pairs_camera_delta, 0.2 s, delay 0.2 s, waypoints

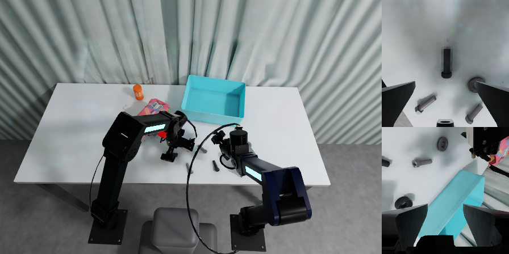R 115 63 968, -34 -23 91, -57 -72 -39, 54. L -77 111 1051, 6 56 83, 28 -81 52, 96. Camera 1003, 2 -54 -84

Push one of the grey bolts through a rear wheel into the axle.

R: position x=-11 y=+27 z=+42 rotation rx=+7.1 ry=+4.5 rz=-46.5 grip=-1 | L: position x=-49 y=-33 z=-51 rotation rx=+3.9 ry=-0.3 rz=-23.1 grip=+1
